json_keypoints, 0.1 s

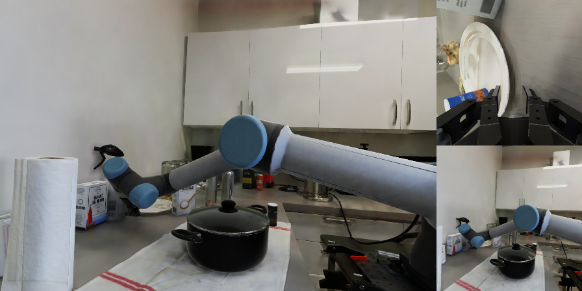R 898 -273 43, 12 -72 -68, -12 67 -73, 30. Camera 401 528 320, 21 -98 0, -98 -21 4
{"arm": {"points": [882.9, -186.3, 124.5, 900.6, -289.5, 60.9, 894.4, -255.9, 24.3]}}

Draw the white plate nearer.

{"arm": {"points": [886.2, -200.7, 117.0, 903.6, -303.9, 53.3, 897.5, -270.2, 16.7]}}
